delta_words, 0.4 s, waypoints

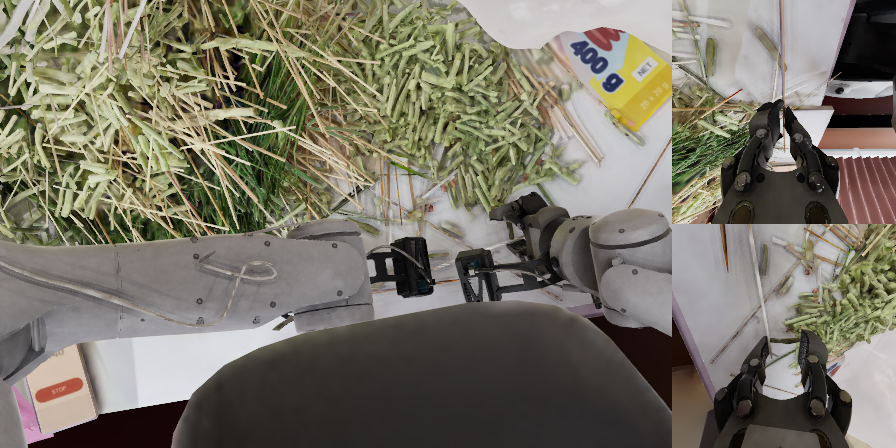R 222 978 160, -30 90 30, -29 -39 88, 41. L -8 982 69, 0 100 0, 15 0 -99, 1. Camera 1033, 0 99 17, 100 0 0

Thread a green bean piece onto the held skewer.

R right 8 up 1 away 5 tipaway 1 ccw 3 tipright 1 close 11 L right 16 down 1 away 3 tipaway 0 close 1
